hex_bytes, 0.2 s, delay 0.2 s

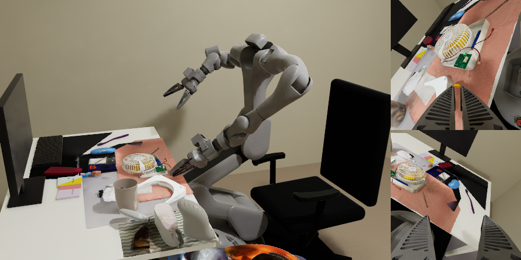R -134 593 2092, -72 63 -28, -60 -36 72, 119. L -98 780 1568, -78 61 14, 55 55 62, 13. Camera 820, 0 34 94, 100 0 0

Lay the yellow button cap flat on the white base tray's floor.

8008008008008008000337FA8157FE8578E9685E93
